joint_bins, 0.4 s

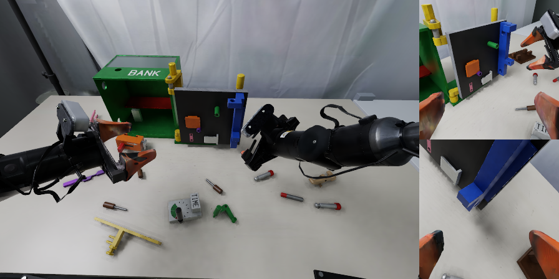R joints 27 91 -35 38 -10 -61, 352 -145 117, 72 23 -65, 57 -72 39, 99. L joints 10 78 -18 68 -57 -35, 277 145 195, 63 -73 -26, -76 -65 -2, 99. Camera -14 -12 481, 72 0 -70, 0 -100 0

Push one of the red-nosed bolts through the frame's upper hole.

94 120 129 71 180 118 255 128 128 128 128 128 128 255
